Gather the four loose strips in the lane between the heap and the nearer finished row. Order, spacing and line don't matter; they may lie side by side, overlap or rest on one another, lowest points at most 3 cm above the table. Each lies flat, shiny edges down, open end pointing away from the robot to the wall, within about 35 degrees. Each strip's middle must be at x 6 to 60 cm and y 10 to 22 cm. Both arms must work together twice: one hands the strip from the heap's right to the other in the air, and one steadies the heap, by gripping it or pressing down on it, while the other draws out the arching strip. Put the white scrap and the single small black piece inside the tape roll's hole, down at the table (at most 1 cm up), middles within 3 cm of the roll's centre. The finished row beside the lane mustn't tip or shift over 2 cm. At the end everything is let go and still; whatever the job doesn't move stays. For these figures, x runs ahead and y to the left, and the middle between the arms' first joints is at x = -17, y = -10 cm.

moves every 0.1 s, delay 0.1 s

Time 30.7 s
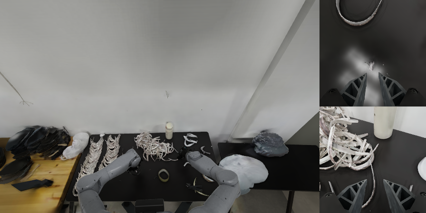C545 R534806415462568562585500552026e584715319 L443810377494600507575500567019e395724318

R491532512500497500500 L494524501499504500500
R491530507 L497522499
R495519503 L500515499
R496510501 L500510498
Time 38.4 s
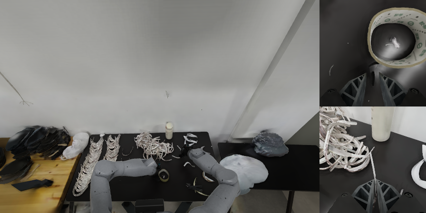C545 R537803418460569561583500555002e584714319 L482817365512599510562501422020e414710333

L500507499e509492504
L499503502
L499503501
L500504500
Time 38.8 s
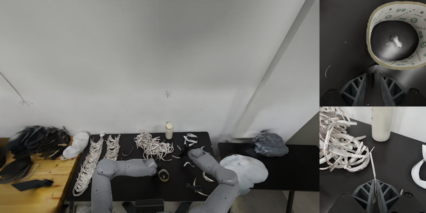C545 R537803418460569561583500555002e584714319 L482819365512599510562501422020e416709334

L500504499500500500495
L500503499499500500495e504497502
L500501500499500500492e504496502
L500501500500500500493
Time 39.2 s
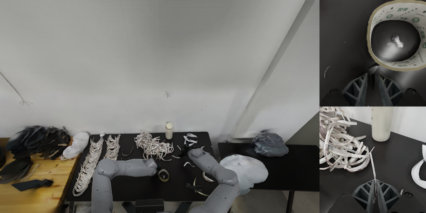C545 R537803418460569561583500555002e584714319 L482820365512599510562500422015e417708334

L500501499500500500494
L500501498500500500495
L500501498499500500495
L500501498499500500495
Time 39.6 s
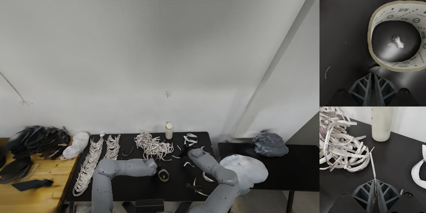C545 R537803418460569561583500555002e584714319 L482820365512599510562500422004e417708334

hold
hold
hold
L500501499500501500506
hold
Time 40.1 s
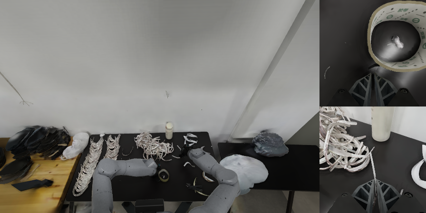C545 R537803418460569561583500555002e584714319 L482820365512599510562500422004e417708334

hold
hold
L499495499
L498488499
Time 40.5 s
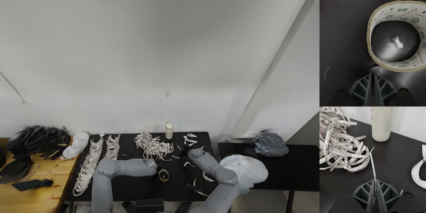C545 R537803418460569561583500555002e584714319 L482820364512599510562500421004e417707334

L498477501
L499470502
L500466503e496472500
L499465503e497469500
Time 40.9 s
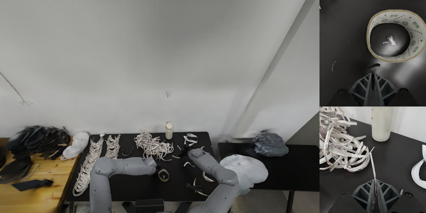C545 R537803418460569561583500555002e584714319 L481811363512599509562499421004e415703334

L499478504
L499492503
hold
hold
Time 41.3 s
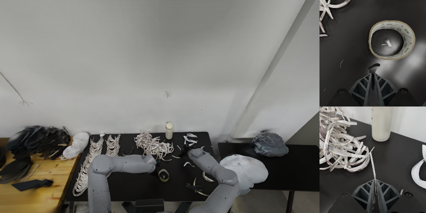C545 R537803418460569561583500555002e584714319 L481804364512599510562500421004e415696334

hold
L512498504501493502500
L525498507503487503500
L536497508504487502500
L535498507503487502500
L532501507503488502500
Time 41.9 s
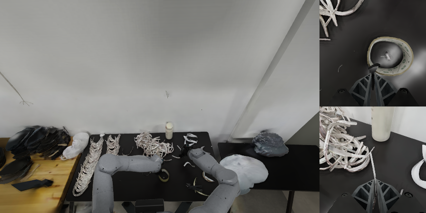C545 R537803418460569561583500555002e584714319 L490804367506599515575505434004e423698336

L528505506502490502500
L517514503501495501500
L507519501
L501518499
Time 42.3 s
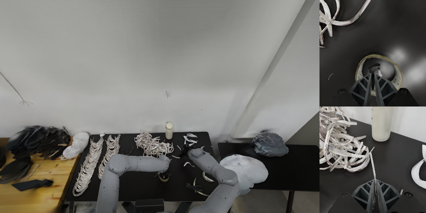C545 R537803418460569561583500555002e584714319 L498808369502598518581509442004e434702338

L501515499
L501513500
L501511499
L501509499
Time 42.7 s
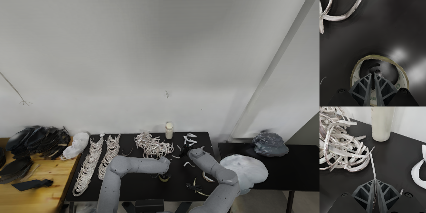C545 R537803418460569561583500555002e584714319 L498812369502598518581509442004e435705337

L501507500
L501507500
L501505500
L501505499500499500514
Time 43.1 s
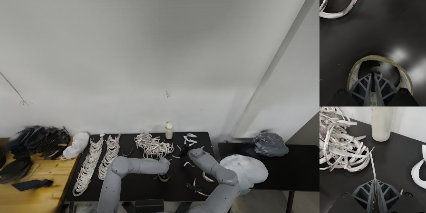C545 R537803418460569561583500555002e584714319 L498815369502598518581509442004e436707337

L501505500500499500508
L501505500
L501503500
hold
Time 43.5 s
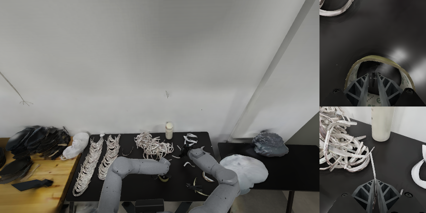C545 R537803418460569561583500555002e584714319 L498817369501598518582509443013e436707337

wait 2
L501479500
L500458500
L495453505500494498500
L489461506499487497500
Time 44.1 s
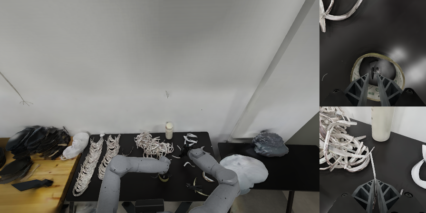C545 R537803418460569561583500555002e584714319 L498808368501599517583508444013e434703337

L480471506498479497500
L476475507498475497500
L475479508498473496500
L476479508497473496500e470504493
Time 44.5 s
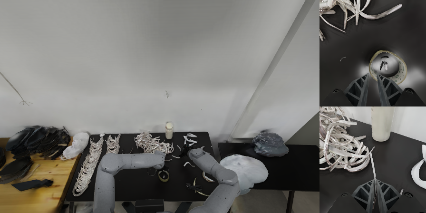C545 R537803418460569561583500555002e585714318 L489796370501599513597502477013e423697336

R487489486505505504499 L478480509497473496500e472510493
R474478472509511508499 L483482508496473495500
R465478462508512511499 L486483509496473495504
R465480464508513510499 L487483513497473496500e485514494
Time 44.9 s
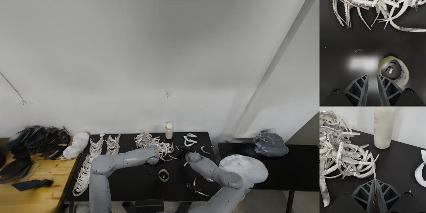C545 R529796411463558573590502544002e589714314 L482788373502600508599496516013e414699334

R458484469508512509499 L490483516497473497508e488519495
R450487471507510509499 L495485514496472495506
R443491476507509509499 L496484515497472495508
R439493478508509509499 L495484517497473496505
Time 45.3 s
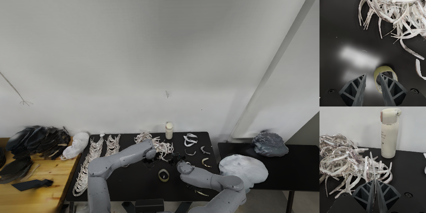C545 R516790402471545584596507529002e589717312 L479783379504600506587494549022e411703333

R447497482506507508499 L496487514497479497505e499517498
R457500485503504506499 L498491510498484497500e500519498
R478500492501502503499 L501497503499492497500
R491501496
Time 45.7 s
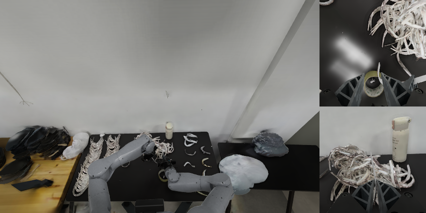C545 R497788396476536590597514520002e579726318 L477778384507600504569492572027e411708332

hold
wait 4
L502508501504504501500
L503517502509507502500
L502523498505506502500
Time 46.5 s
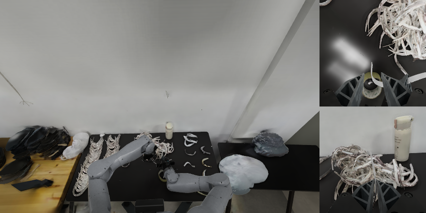C545 R497788396476536590597514520002e578727319 L478780385507599509572489569027e411709332

L501523498e502518497
L501516500e503517497
L502510498
L501503500500500500473
